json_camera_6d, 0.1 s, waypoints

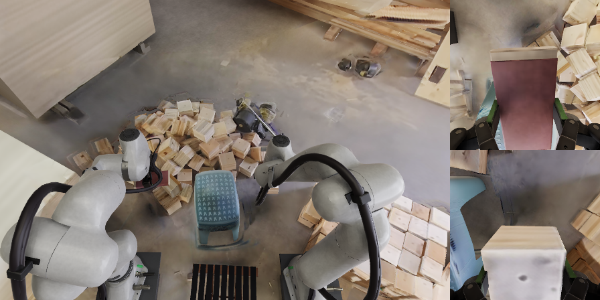R 211 149 1305, -1 54 84, 100 -3 4, 87. L -332 132 1195, -2 54 84, -11 -83 54, 71. Camera 1244, 2 -54 -84
{"right": {"position": [0.211, 0.149, 1.305], "rotation": [-0.049, -0.840, 0.540, 0.999, -0.033, 0.039], "gripper": 0.087}, "left": {"position": [-0.332, 0.132, 1.195], "rotation": [-0.994, 0.084, -0.073, -0.110, -0.834, 0.540], "gripper": 0.071}}

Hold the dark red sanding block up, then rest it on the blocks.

{"right": {"position": [0.152, 0.163, 1.270], "rotation": [-0.024, -0.841, 0.540, 1.000, -0.009, 0.030], "gripper": 0.047}, "left": {"position": [-0.333, 0.132, 1.194], "rotation": [-0.995, 0.067, -0.074, -0.096, -0.837, 0.539], "gripper": 0.031}}
